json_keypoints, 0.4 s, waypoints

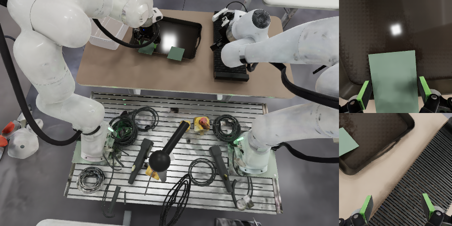R 465 -194 129, 47 20 -86, 65 -74 18, 84. L 501 189 31, -1 0 -100, -16 -99 1, 84. Camera -266 23 904, 38 1 -93, 7 -100 2
{"right": {"points": [408.7, -218.3, 232.3, 431.8, -155.2, 120.1, 499.2, -232.4, 138.9]}, "left": {"points": [502.7, 189.1, 150.6, 492.8, 137.5, 31.0, 509.8, 239.9, 30.3]}}

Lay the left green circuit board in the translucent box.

{"left": {"points": [502.9, 188.9, 138.7, 493.3, 137.5, 18.9, 510.4, 239.9, 18.6]}}
